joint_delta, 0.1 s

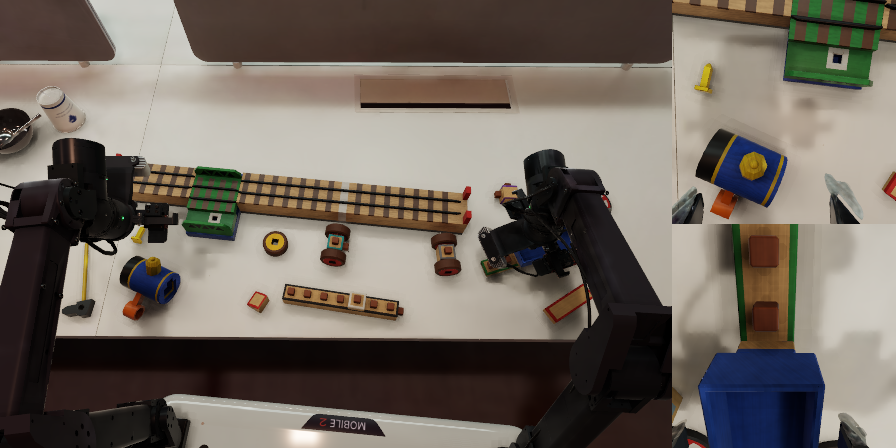R joints 1 108 89 -64 13 -109, 383 -337 87, 8 -23 -97, 94 33 0, 68. L joints 11 79 82 -70 2 7, 310 356 201, 34 3 -94, 7 -100 0, 63. Camera 15 5 878, 43 4 -90, 8 -100 0

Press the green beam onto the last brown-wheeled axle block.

R497509494513500502501 L500500500500500500501
